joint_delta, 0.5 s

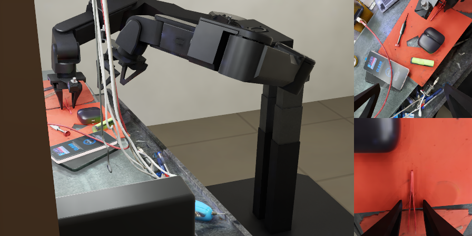R joints -104 11 115 -49 -97 59 70, 681 -76 23, 6 1 -100, 100 6 6, 32. L joints 118 -41 -100 105 100 14 -70, 583 131 155, 42 -20 -88, -72 -66 -20, 99. Torso joints 220. Base. Camera 853 1437 649, -29 -86 -41, -95 32 0

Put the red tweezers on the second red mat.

R500504499496502499501499 L500500500500500500500501 B500500500
